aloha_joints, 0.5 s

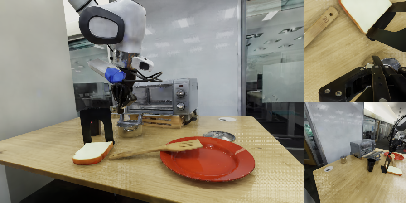R joints -25 8 4 -131 34 136 -28, 512 -116 146, 14 36 -92, 28 88 38, 0. Camera 79 -474 246, 88 46 -13, 45 -89 -7
[-0.429, 0.135, 0.076, -2.293, 0.590, 2.369, -0.497, 0.00]

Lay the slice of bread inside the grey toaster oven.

[-0.341, 0.159, 0.093, -2.418, 0.057, 2.594, -0.634, 0.00]
